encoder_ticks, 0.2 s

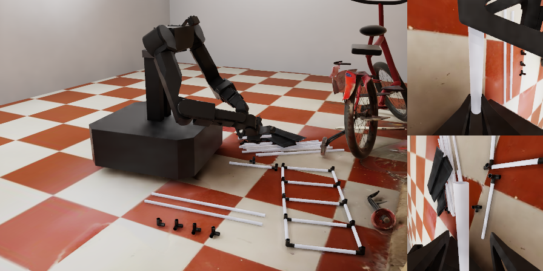R joints -32 21 47 -66 -86 -5 54, 580 -56 222, 11 73 -68, 11 -69 -72, 52. L joints 25 -15 -58 85 78 32 -44, 489 -46 212, 14 -62 -77, -11 -78 61, 12. Torso joints 328. Base. Camera 915 -1807 878, -32 88 -34, 94 34 0
1687,2286,2588,1300,1066,1993,2665,52,2337,1880,1390,3019,2932,2417,1551,12,328,0,0,2048

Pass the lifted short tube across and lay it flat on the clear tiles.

1680,2285,2589,1305,1068,1993,2664,52,2337,1880,1388,3019,2932,2417,1551,0,328,0,0,2048
